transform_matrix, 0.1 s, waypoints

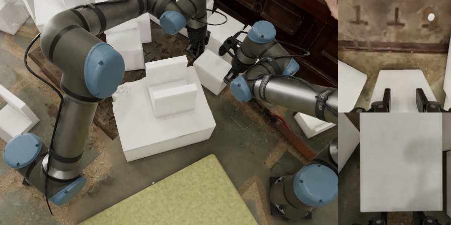R 426 -204 107, 10 13 -99, 83 -56 0, 36. L 517 -70 112, -9 -14 -99, 83 -56 0, 36. Camera -253 -13 1106, 44 3 -90, 11 -99 2
right matrix: 0.556 0.825 0.097 0.426 0.814 -0.565 0.135 -0.204 0.166 0.004 -0.986 0.107; gripper: 0.036
left matrix: 0.557 0.825 -0.094 0.517 0.813 -0.565 -0.143 -0.070 -0.171 0.003 -0.985 0.112; gripper: 0.036

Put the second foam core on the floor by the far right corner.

right matrix: 0.548 0.830 0.104 0.422 0.817 -0.558 0.144 -0.210 0.177 0.006 -0.984 0.108
left matrix: 0.555 0.826 -0.096 0.519 0.812 -0.564 -0.150 -0.065 -0.178 0.006 -0.984 0.111
